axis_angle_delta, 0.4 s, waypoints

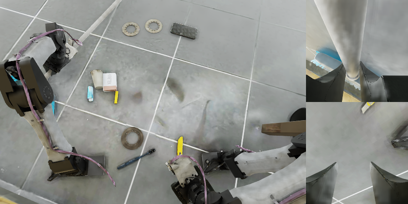R -86 -120 117, 21 14 -97, 55 -84 0, 52. L 432 484 34, 7 51 -86, -51 -72 -47, 21. Camera 30 21 737, 32 -3 -95, -3 -100 2

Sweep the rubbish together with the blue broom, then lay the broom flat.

right position: 0.0 0.0 0.0; rotation: 0.94 0.34 -0.04 0.4; gripper: 5.3
left position: -1.3 -0.1 -1.1; rotation: 0.21 0.97 -0.12 3.3; gripper: 0.0
